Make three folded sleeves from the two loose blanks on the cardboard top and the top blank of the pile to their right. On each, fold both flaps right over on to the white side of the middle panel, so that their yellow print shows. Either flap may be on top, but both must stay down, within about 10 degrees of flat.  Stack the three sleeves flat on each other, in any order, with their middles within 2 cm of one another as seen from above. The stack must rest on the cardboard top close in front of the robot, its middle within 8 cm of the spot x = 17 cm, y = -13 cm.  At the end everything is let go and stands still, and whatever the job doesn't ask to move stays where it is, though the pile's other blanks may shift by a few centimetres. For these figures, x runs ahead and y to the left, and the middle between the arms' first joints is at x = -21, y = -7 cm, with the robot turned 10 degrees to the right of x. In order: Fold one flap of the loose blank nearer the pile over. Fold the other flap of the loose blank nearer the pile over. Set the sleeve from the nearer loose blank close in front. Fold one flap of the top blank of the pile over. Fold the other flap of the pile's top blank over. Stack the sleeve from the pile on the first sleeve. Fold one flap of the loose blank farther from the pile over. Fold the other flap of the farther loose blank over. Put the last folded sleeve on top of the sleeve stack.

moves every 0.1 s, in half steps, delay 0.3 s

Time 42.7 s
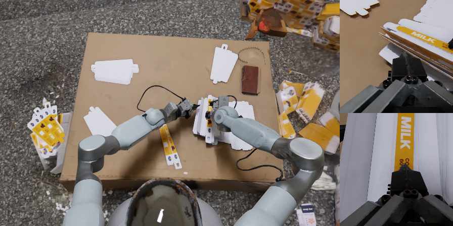C569 R553837378492592539599510497000e610717293 L542834390577548543549501413000e428751303

R487516482 L533512476
R487516482 L530512475
R486506490 L528498475
R487496496 L526482475
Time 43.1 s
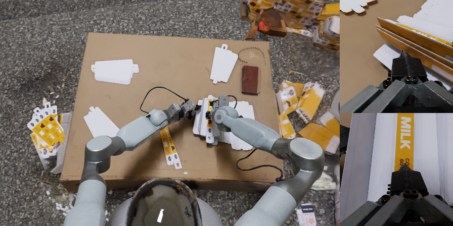C569 R554837378492592539599510497000e610717293 L544838391576548544550501413000e433753303

R486488498 L511468472
R488480500 L493462473
R479488493499498494540 L471460474e433496487
R476496490499500484540 L454458479e424494482
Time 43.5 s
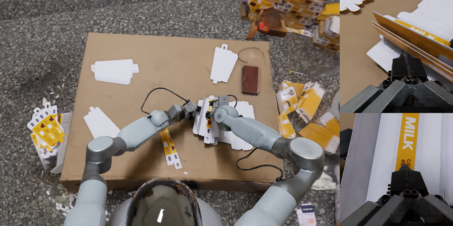C569 R553836377492593537599510497000e609717294 L546836389577548542548500412000e431753303

R472500489500498486540 L460466489
R474502488498496490540 L464472492494490503500
R488506492498498490533 L464474494490484504500
R485506494501498492521 L466472493492486501500
